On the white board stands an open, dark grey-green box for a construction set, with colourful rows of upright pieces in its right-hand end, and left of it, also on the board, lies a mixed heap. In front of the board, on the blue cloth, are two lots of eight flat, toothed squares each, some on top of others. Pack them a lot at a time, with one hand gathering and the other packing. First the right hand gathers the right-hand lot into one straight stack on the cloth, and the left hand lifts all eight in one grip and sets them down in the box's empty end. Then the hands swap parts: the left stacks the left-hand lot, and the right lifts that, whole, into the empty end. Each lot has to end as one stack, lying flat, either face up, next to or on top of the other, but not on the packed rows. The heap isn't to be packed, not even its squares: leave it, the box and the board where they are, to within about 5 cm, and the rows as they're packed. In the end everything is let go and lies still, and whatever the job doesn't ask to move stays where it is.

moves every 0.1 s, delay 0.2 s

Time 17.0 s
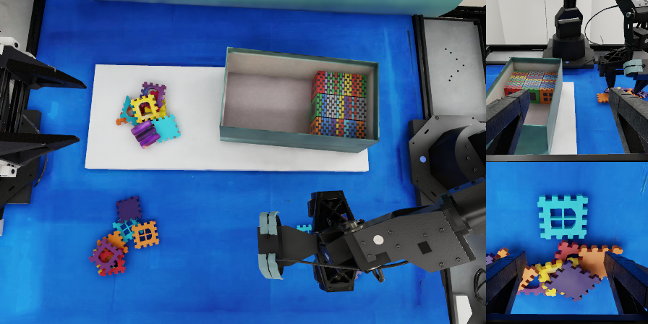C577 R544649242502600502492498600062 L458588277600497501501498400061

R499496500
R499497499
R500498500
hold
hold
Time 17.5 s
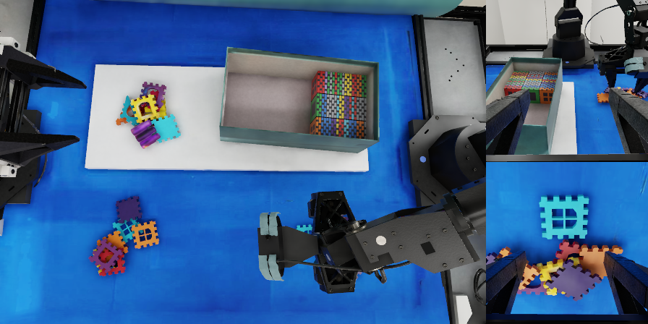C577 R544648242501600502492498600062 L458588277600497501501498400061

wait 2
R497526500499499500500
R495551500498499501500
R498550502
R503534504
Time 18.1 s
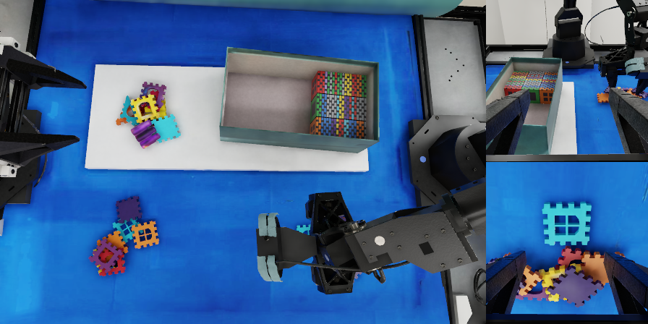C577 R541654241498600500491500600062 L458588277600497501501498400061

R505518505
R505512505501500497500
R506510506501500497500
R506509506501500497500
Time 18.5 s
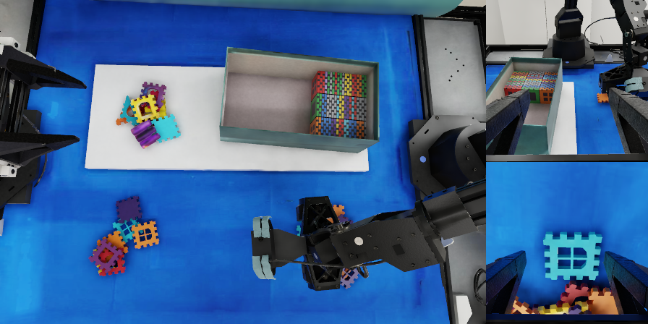C577 R541660240497600499490501600062 L458588277600497501501498400061

R505508505
R505509506501500497500
R504507505
R502504503
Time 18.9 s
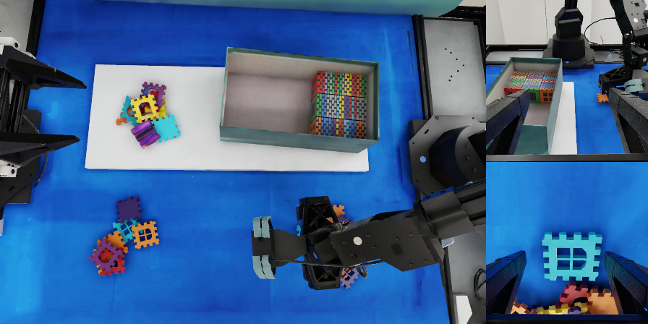C577 R542661241499600500490500599062 L458588277600497501501498400061

R502502501
hold
hold
hold
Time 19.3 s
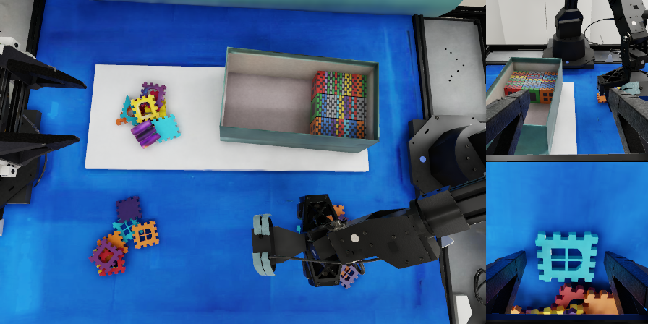C577 R542662242500600500490500600062 L458588277600497501501498400061

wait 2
R500500500500500500478
R499500501500500500478
R500500500500500500487
R500500500501500500493
R500500500500500500493
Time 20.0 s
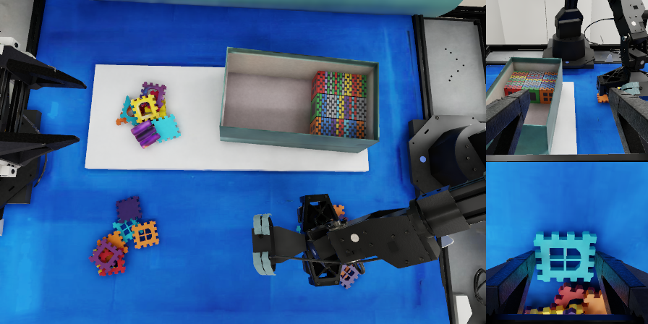C577 R542662242500600500490500600047 L458588277600497501501498400061

R500500500500501500493
R500498500
R500496500
R500492500
R499487500
R498476499
R496465497
R494471497499500503490
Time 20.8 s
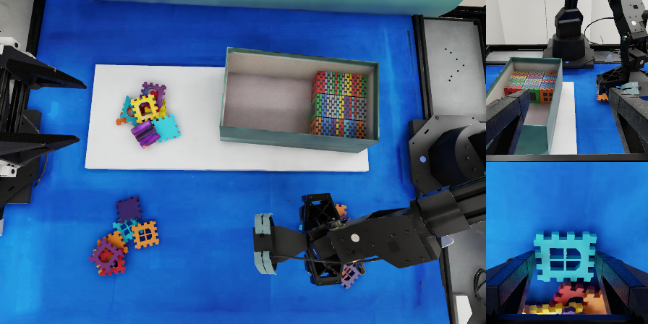C577 R544661242502600501490499600047 L458588277600497501501498400061

R493481497499500503490
R493488497499500503504
R493489497499500504500
R494490497499500504490
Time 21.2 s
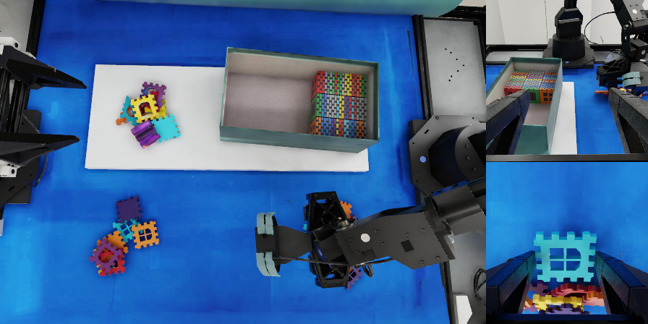C577 R544656242503600502490499600047 L458588277600497501501498400061

R494491497499500503490
R494493497499500502504
R497496498
R499498499499500501490
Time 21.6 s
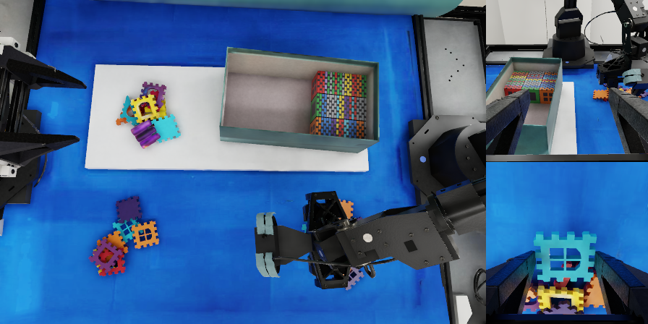C577 R543654242501600501490499600047 L458588277600497501501498400061

hold
R500500500500500500504
hold
R501501500500500500490
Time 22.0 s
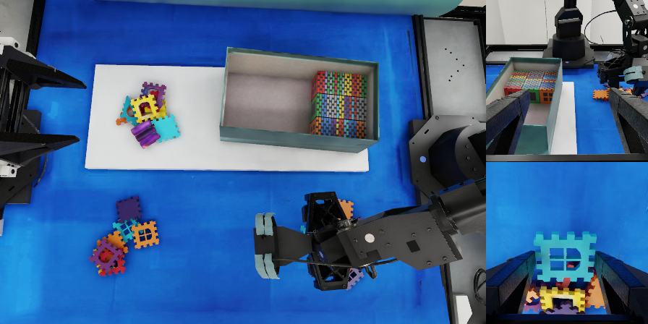C577 R542653242499600500490500600047 L458588277600497501501498400061

R487501501500502500490
R472502501500503499504
R450505504500506498500
R436508507500507498490
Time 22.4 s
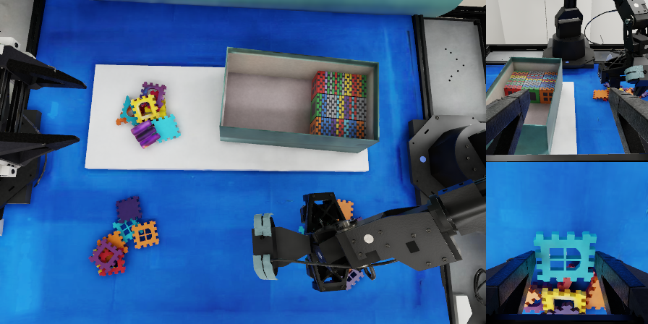C577 R540653241499600500491500600047 L458588277600497501501498400061

R445517506500506498490
R461526505500504499504
R480525502
R492520501500501499490
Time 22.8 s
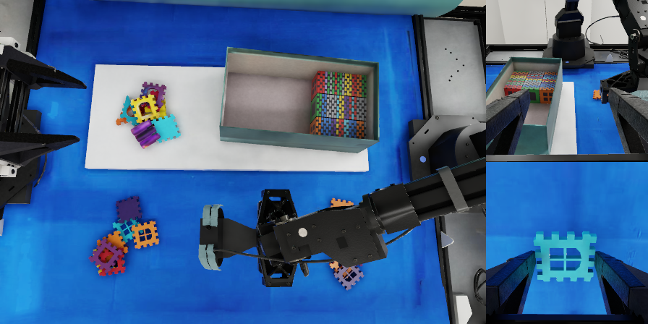C577 R521655242500600500499500600047 L458588277600497501501498400061

R497512500
R498507500500500500504
R499504501
R499503501500500500490
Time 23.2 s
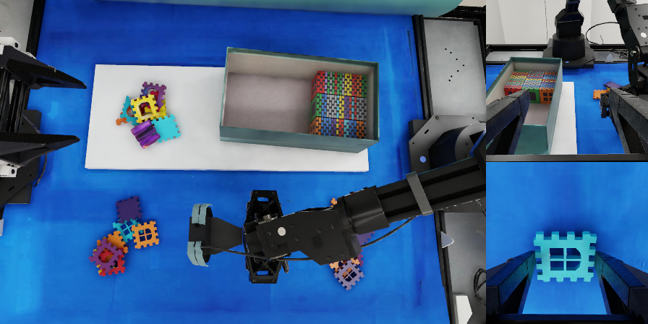C577 R518660242500600500500500600047 L458588277600497501501498400061

R500503500
R500504501501500499504
R500504500
R500502500500500499490
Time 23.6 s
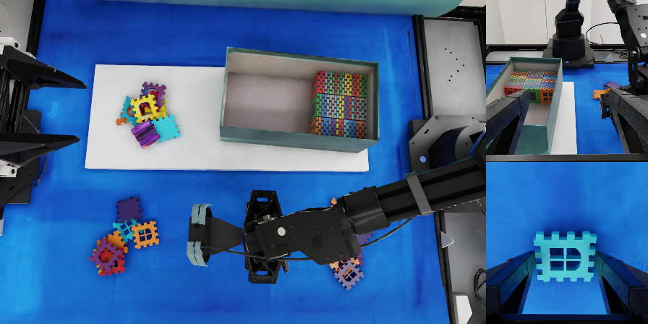C577 R518661242500600499500501600047 L458588277600497501501498400061

hold
R500499500500500500504
hold
R500500500500500500514
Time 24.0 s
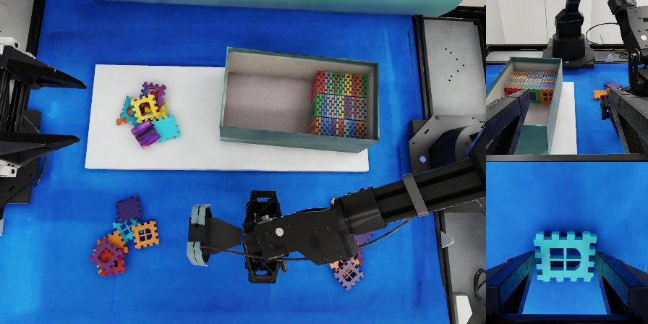C577 R518661242501600500500500600047 L458588277600497501501498400061

R500500500500500500512
R499487500500500500508
R500475500
R511462495502504502500
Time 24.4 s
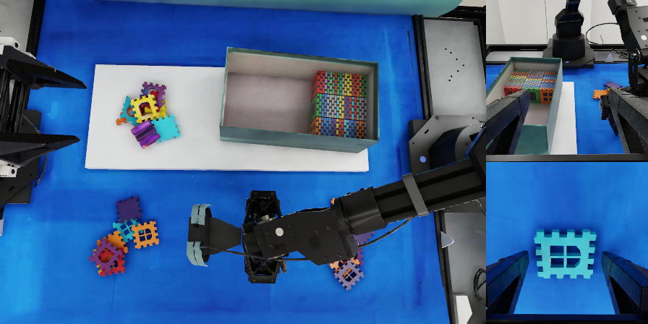C577 R518661242501600500500500600058 L458588277600497501501498400061

R521451490504508504500
R542463480507515506500
R561480471509518506500
R570491468510519507500
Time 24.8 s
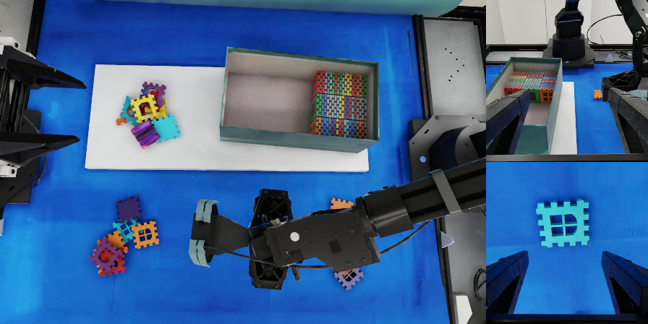C577 R523649241499600505513495599058 L458588277600497501501498400061

R572495470511519508500
R568496474511519509500
R565497477510519509500
R546509489507512506500
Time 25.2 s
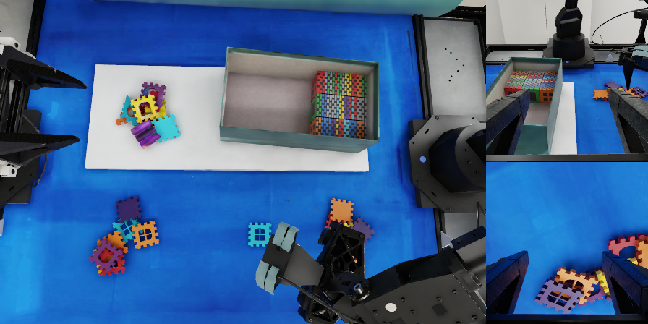C577 R544647231494598517538487592058 L458588277600497501501498400061

R526521500505505504500
R510517507503502502500
R506512507
R505507505
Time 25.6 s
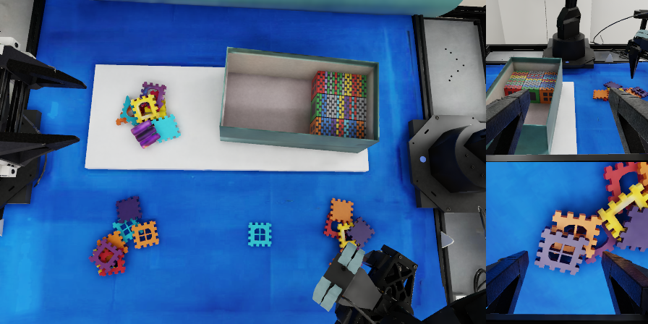C577 R558650227489596524553485584058 L458588277600497501501498400061

R505506505503500498500
R505506504503500498500
R504505503
R504504503
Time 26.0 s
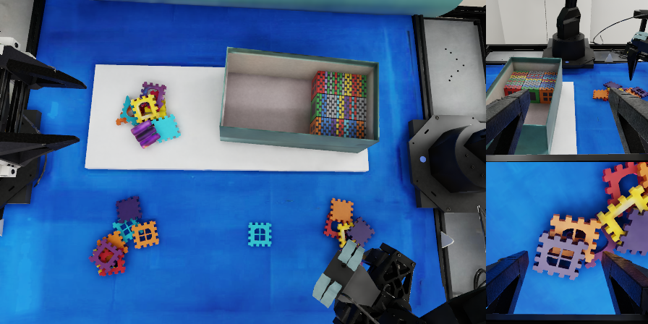C577 R558651227489596525553485584058 L458588277600497501501498400061

R504502502
R503502501
hold
hold
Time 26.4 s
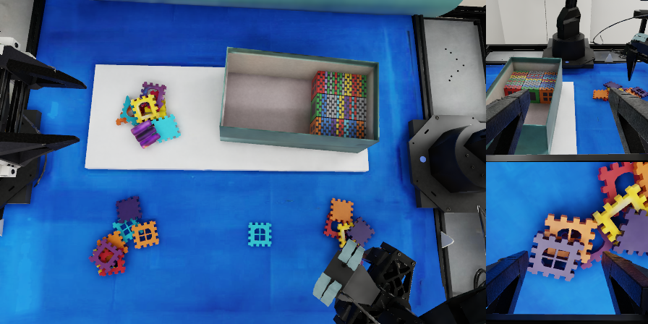C577 R559652228490596526552483583058 L458588277600497501501498400061

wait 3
R502501496499506501500
R505502492497512502500
R507502486496518502500
R508502482495521502500
R503512489496514501500
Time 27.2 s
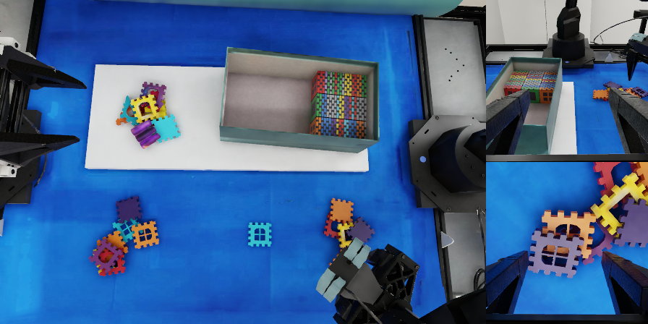C577 R560653227491596527561484578058 L458588277600497501501498400061

R498520496497505501500
R496520500
R497515504
R497507503
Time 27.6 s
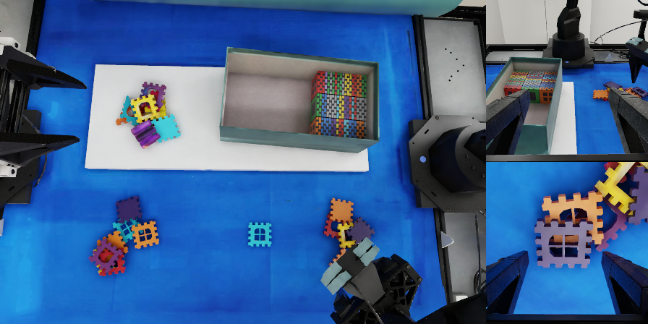C577 R562658224494597524571487569058 L458588277600497501501498400061

R498503503
R497500503
R497500502
R498500502
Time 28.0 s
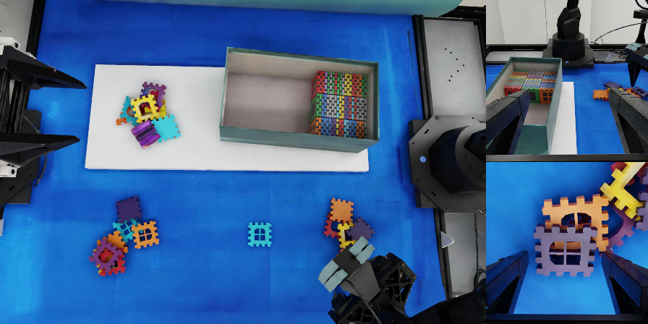C577 R562660224493597524571488569058 L458588277600497501501498400061

R498500502
R498500502
hold
hold
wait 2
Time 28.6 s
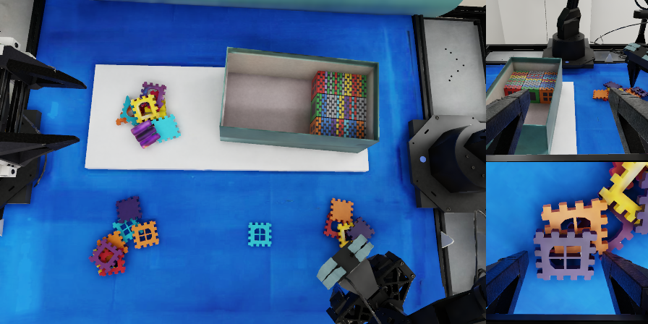C577 R561660225494597524572488569058 L458588277600497501501498400061

R500500500500500500481
R500500499500500500481
R500500500500500500490
R500500500500500500493
R499499500500501500493
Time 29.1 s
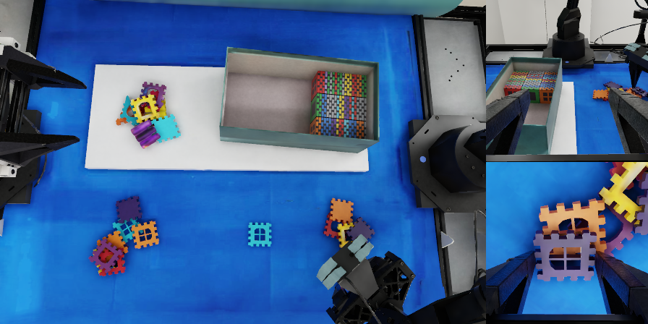C577 R561660225494597524572488569047 L458588277600497501501498400061

R499500500500500500493
R500497499
R500496500
R500491498
R500487498
R499479495
R498471492
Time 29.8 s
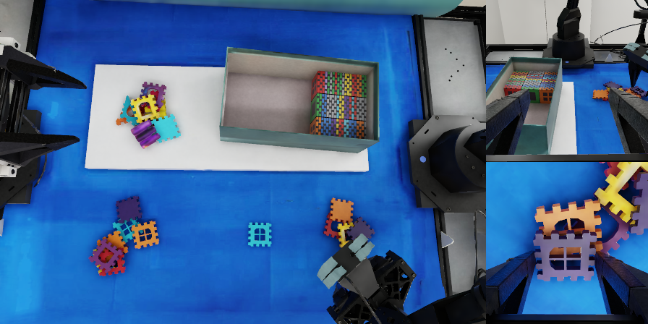C577 R562660226495597526572486568047 L458588277600497501501498400061

R498477492
R498485493
R499492494
R498493495
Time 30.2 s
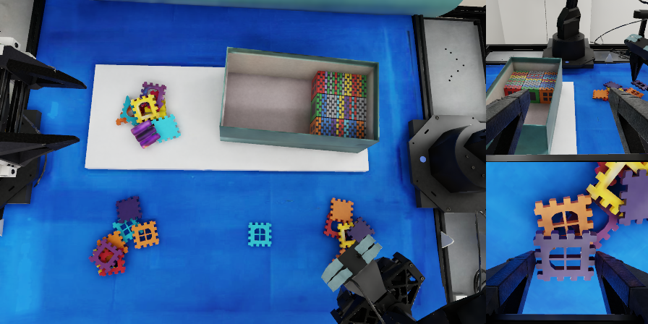C577 R562655225495596526573485567047 L458588277600497501501498400061

R498493494
R498494495
R499495495
R500497497
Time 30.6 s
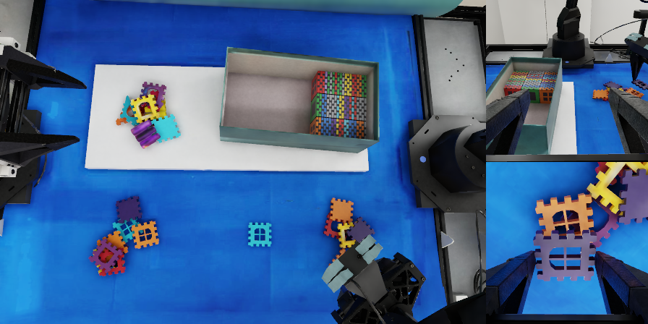C577 R562653225495597525572486568047 L458588277600497501501498400061

R500498497
R501499498
hold
hold
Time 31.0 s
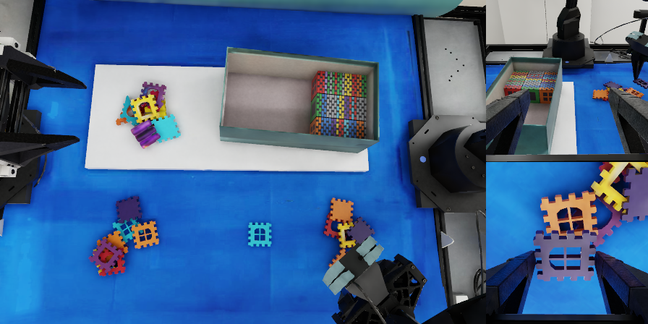C577 R561653224494597524572487568047 L458588277600497501501498400061

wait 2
R492500504498496498490
R483500508496492497490
R467500515492486495504
R456500522490482494500
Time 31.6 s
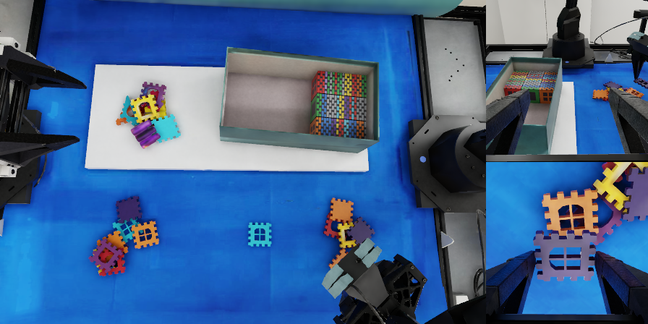C577 R561653224495597523568487572047 L458588277600497501501498400061

R447500526489480494490
R445502528489478494490
R443505529491477495504
R443507529493477496500
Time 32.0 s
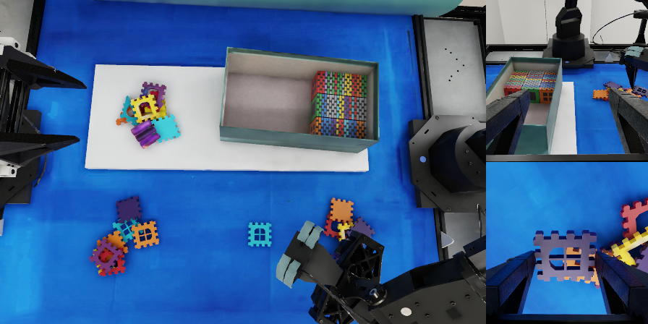C577 R544651230498600508540494591047 L458588277600497501501498400061

R444507528496477498490
R446508527498477498490
R460516521499484499504
R474525515499491499500
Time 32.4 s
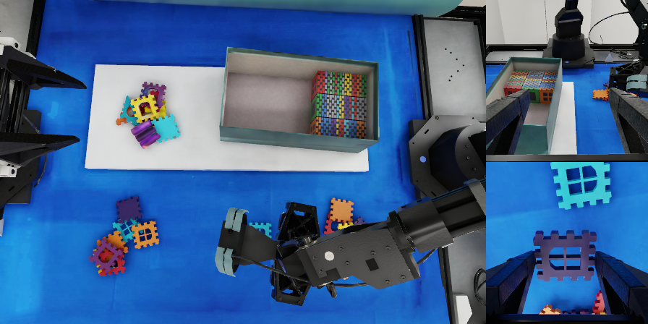C577 R527652238500600501512499599047 L458588277600497501501498400061

R487524508499496499490
R494519504
R496512503499501500504
R498507503
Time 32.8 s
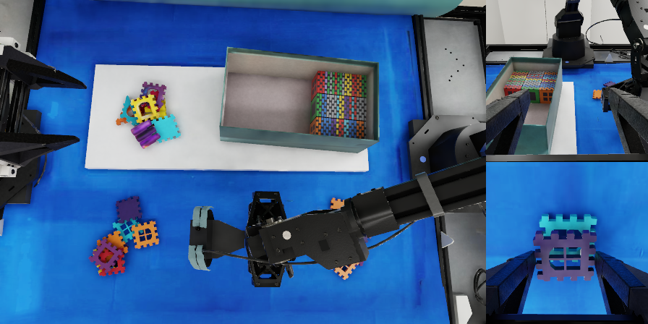C577 R518658242501600500498500600047 L458588277600497501501498400061

R498505504500502500490
R499505505
R499505505500502499504
R499505504
